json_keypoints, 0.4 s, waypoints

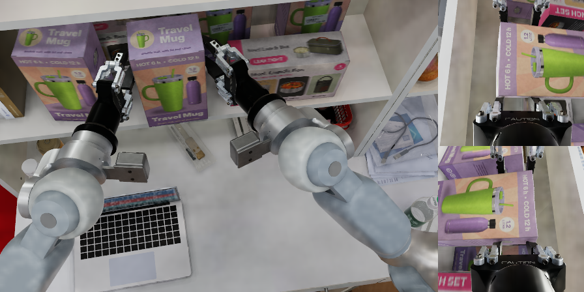R 668 10 546, 87 46 -17, 18 0 98, 47. L 659 147 550, 95 -26 -17, -18 -2 -98, 46. Camera 169 40 1172, 44 -5 -90, -11 -99 0
{"right": {"points": [563.4, -44.6, 565.8, 662.2, 10.1, 513.2, 674.5, 10.4, 578.7]}, "left": {"points": [545.2, 178.7, 570.3, 653.2, 146.2, 517.9, 665.1, 147.8, 582.5]}}

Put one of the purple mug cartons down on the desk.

{"right": {"points": [462.5, -68.0, 562.8, 552.9, 0.9, 512.4, 564.3, 1.9, 576.8]}, "left": {"points": [440.7, 167.1, 566.1, 543.0, 116.9, 516.4, 554.0, 118.0, 580.6]}}
